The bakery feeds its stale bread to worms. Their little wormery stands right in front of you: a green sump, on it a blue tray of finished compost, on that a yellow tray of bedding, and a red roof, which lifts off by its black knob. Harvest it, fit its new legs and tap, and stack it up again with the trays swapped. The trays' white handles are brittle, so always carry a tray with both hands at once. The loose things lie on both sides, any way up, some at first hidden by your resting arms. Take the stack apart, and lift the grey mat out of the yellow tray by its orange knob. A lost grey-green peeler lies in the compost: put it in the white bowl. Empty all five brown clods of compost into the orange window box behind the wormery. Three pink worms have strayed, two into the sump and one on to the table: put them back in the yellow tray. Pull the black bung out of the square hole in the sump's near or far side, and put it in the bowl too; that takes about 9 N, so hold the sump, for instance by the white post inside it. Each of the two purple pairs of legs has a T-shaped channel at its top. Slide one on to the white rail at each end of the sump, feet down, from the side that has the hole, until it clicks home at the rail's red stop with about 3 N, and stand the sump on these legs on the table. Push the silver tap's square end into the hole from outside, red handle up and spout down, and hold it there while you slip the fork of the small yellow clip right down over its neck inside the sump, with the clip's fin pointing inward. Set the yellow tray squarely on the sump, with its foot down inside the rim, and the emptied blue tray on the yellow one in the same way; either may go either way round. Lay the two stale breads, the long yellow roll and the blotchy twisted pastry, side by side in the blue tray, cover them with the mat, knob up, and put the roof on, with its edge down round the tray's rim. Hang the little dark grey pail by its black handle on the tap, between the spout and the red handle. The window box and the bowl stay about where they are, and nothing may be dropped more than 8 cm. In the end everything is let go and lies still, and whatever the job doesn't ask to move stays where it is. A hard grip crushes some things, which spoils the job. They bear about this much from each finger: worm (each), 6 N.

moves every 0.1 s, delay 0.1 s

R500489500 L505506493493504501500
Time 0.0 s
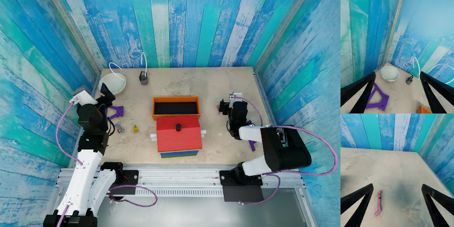C561 R590686376517535592598488486091 L423631355468500595589465530091

R500477500 L510512486486507503500
R498471487495499501500 L514517480480511504500
R495464476492497502500 L517512475478513505500
R494468465488496503500 L516511476479512505500
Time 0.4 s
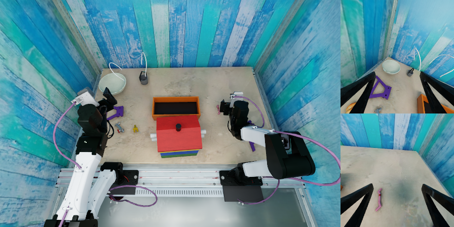C561 R590680373518537591598487486091 L426636351475513596591471528091

R492480459483496504500 L515515478479511505500
R491492455478495505500 L513519479479511505500
R491502467481496504500 L509513483485508504500
R490500464481496504500 L509510483487508504500
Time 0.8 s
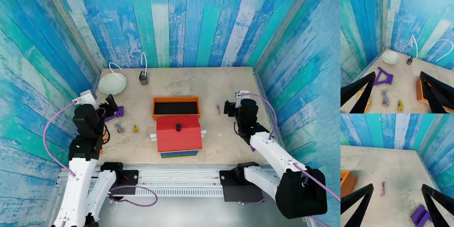C561 R589671362514548587599488491091 L430640346484530594595478524091

R490497461480496504500 L510508483487508504500
R489486455481495505500 L511506481486509505500
R491484465487497505500 L508502484490507504500
R491488461485496505500 L509505484489508504460
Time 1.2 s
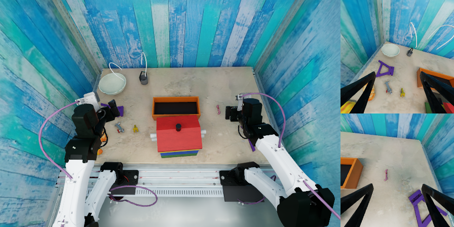C561 R588668352510561579599489496091 L432642342488541591596483520091

R490492457481496505500 L510509484486509504460
R490486451480496506500 L511508482485510504478
R491485461486497505500 L509505486489508504500
R492488457485497505460 L510508484488508504500
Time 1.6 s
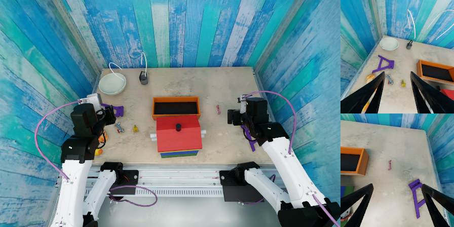C561 R586664342505572569600492501091 L434645338493551586598487516051

R492490453483496505460 L511509483487509504500
R491484449481496505478 L511509481485509504500
R493486460486497505500 L507506485489507503500
R493489458485497504500 L509509481486509504500
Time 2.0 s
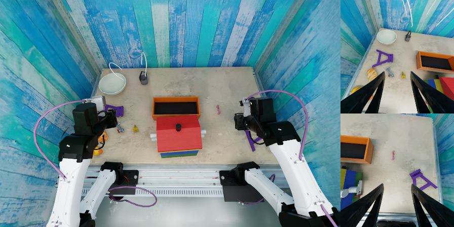C561 R584660333501580559600494505051 L436648335497560580599491511051

R493492457484498504500 L510510479484510504500
R494490461487498504500 L510507481485509504500
R495492472491499503500 L510510479484510504500
R498498480493500503500 L509511477484509504500
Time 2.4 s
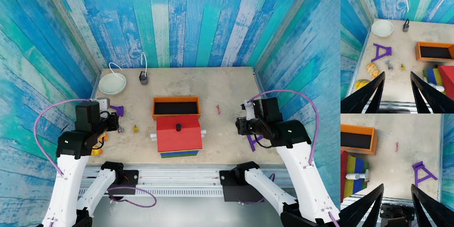C561 R583657324498587549600498509051 L440651331501572570600495503051

R498498486496500502500 L509510477484509504500
R498495491498501502500 L506506482489507503500
R499494493 L504505484490506503500
R498494494 L503504485491505502500
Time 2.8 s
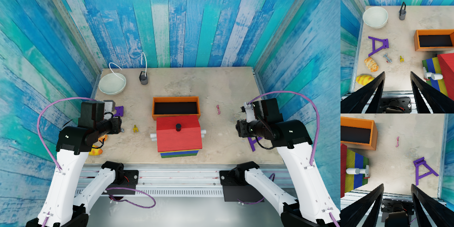C561 R582658322497589546600498509051 L442654327504580560600497498051

R499495495 L504503485491506502500
R499498496 L505503486491506502500
R499499498 L505503486492506502500
L505502486492506502500
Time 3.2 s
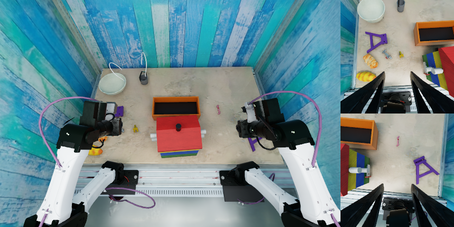C561 R582657321497589546600499508051 L444656324505584554600498494051

L503501488493505502500
L501499490495504502500
L500498492497503502500
L500497493498503501500
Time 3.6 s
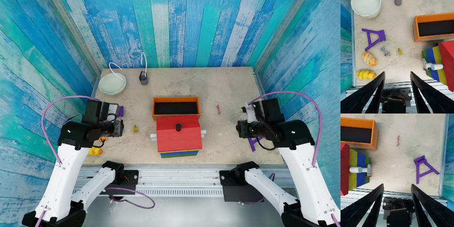C561 R582657320497589546600500508051 L444657323506586550600499491051

L500497493498502501500
L500497494
L500498495
L500499496
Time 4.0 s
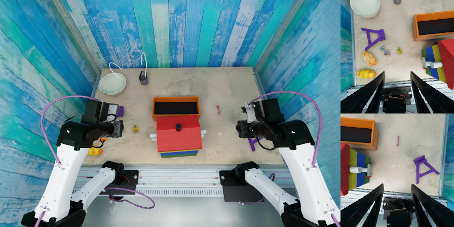C561 R582657320497589546600500508051 L444656322506587549600499490051

L500500498
hold
hold
hold
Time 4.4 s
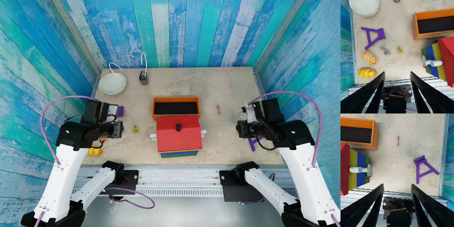C561 R582657320497589546600500508051 L444656321506588548599499489051

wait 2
R488498500501495500500
R475496499501491501500
R463494499501487501500
R462493500501489500500
R468496502501493499500
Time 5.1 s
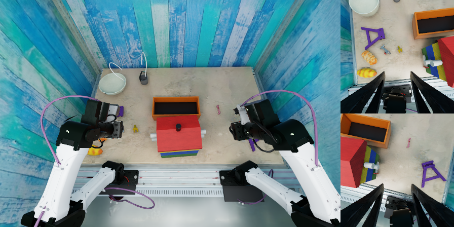C561 R570654318484588545596503527051 L444656321506588548599499489051

R469497504501494498500
R468495505502494499500
R466492507503493499500
R463492508504492500500
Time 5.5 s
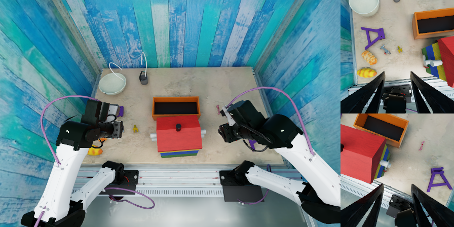C561 R558653317479589540591503540051 L444656321506588548599499489051

R460492509505490500500
R460492509505490501500
R458491509505490502500
R457490508505489502500
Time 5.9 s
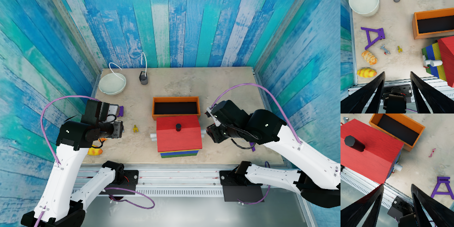C561 R545652316474590537585502553051 L444656321506588548599499489051

R457491508505488502500
R455492507505487501500
R455492507505486501500
R456492505505485501500
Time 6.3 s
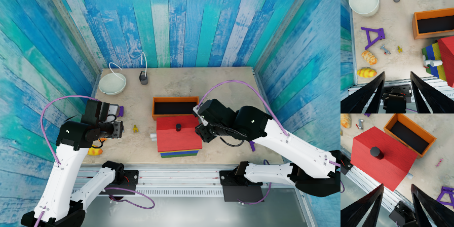C561 R532650317469589534577502563051 L444656321506588548599499489051

R462496506504486501500
R467498505503487501500
R472500505503489501500
R477500504503491502500
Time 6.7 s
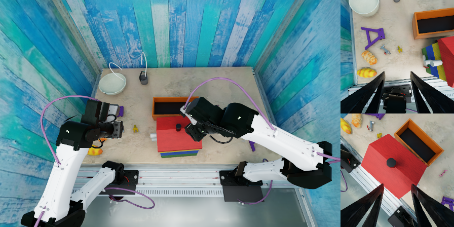C561 R523649317466588533570501571051 L444656321506588548599499489051

R481503505503493502500
R484505506502495501500
R485508507502497501500
R485510507502497500500
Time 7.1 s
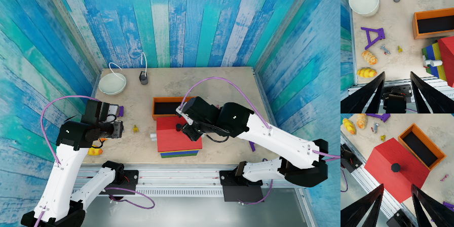C561 R520649318463587532568501574051 L444656321506588548599499489051

R487511507502497500500
R488514506
R490515506
R492515505
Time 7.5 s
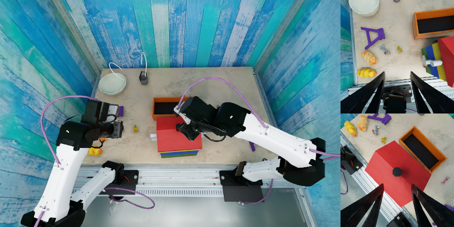C561 R518650319462586533567502574051 L444656321506588548599499489051

R494513504
R495512504
R495512503
R496509503
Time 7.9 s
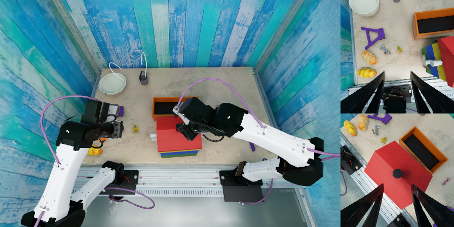C561 R517651319462587533567501575051 L444656321506588548599499489051

R497505502
R499502501
R500500501
hold
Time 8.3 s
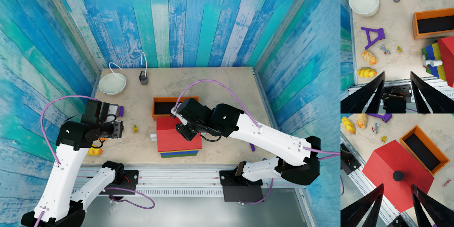C561 R516653320462587533565500576051 L444656321506588548599499489051

hold
hold
R498507504
R495513506
R493518507
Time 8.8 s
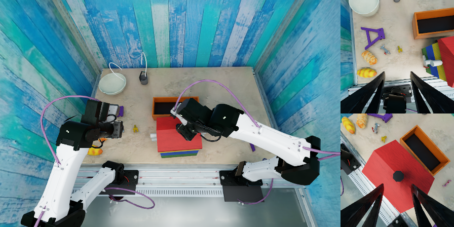C561 R515654320462587532565500576051 L444656321506588548599499489051

R493516507
R493512508
R494508508
R495507508
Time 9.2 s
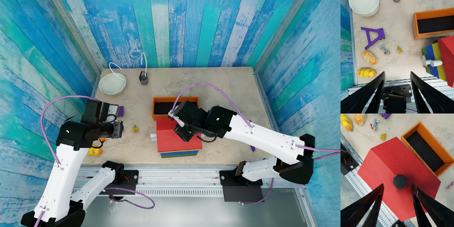C561 R513659321463587532565500576051 L444656321506588548599499489051

R496508507
R497508506
R497508506
R497508506
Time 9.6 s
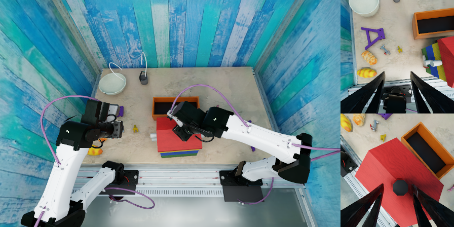C561 R512661322462587532564500576051 L444656321506587548599499489051

R499506505
R500504504
R501502504
R501502503
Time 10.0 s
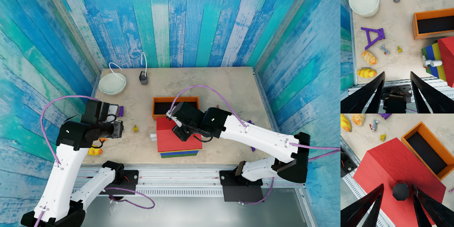C561 R511662322462587532564500576051 L444656321506587548599499489051

R501502503
R501502503
R501502503
R501502502
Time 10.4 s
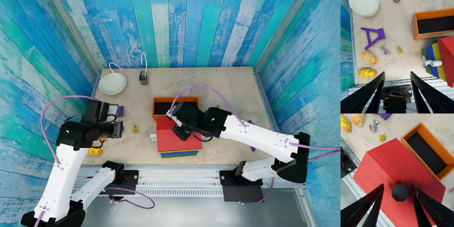C561 R511662323462587532565500576051 L444656321506587548599499489051

hold
hold
hold
hold
R500500500500501500460
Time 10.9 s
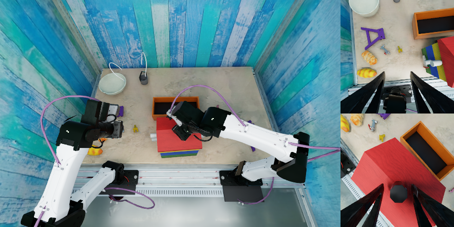C561 R511663323462587532565500576051 L444656321506587548599499489051

R500500500500501500460
R500500500500501500468
R500500499500501500477
R500500499500501500477
